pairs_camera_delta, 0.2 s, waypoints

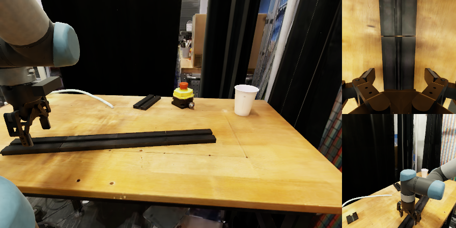R -378 60 516, -1 90 43, 10 43 -90, 85. Camera 325, 1 -90 -44

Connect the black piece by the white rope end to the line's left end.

position x=+0 y=-44 z=-20 rotation rx=+0.4 ry=+0.0 rz=+0.1 grip=+1
